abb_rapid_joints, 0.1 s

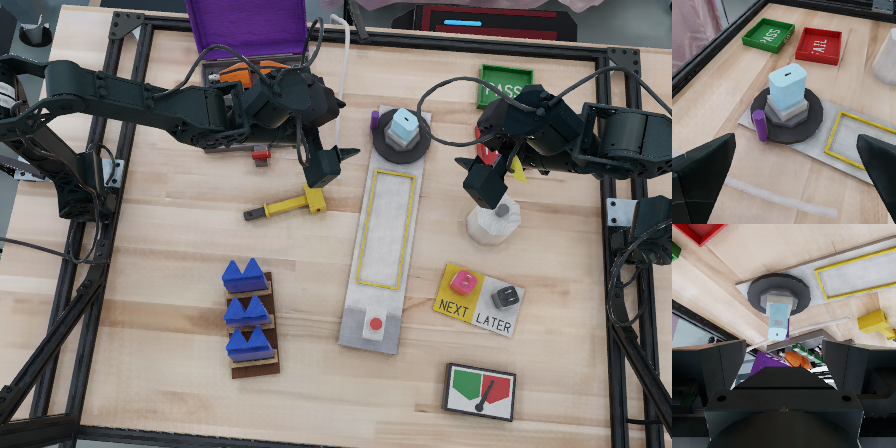R joints -13 67 46 -30 12 11, 105 -159 153, 34 56 -76, -87 48 -3, 65. L joints 16 92 46 11 -4 -3, 132 39 117, 29 -77 -57, -94 -35 0, 79. Camera -258 27 964, 26 2 -97, 8 -100 0
T_ROB_R: MoveAbsJ [-13.2,66.6,45.9,-29.9,12.0,11.0], vmax, fine, tool0;
T_ROB_R: g_MoveTo 64.6;
T_ROB_L: MoveAbsJ [16.1,92.2,46.2,10.8,-3.7,-2.6], vmax, fine, tool0;
T_ROB_L: g_MoveTo 79.4;

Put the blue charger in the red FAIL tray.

T_ROB_R: MoveAbsJ [-15.4,76.7,46.5,-17.2,12.3,11.3], vmax, fine, tool0;
T_ROB_R: g_MoveTo 65.6;
T_ROB_L: g_MoveTo 79.8;
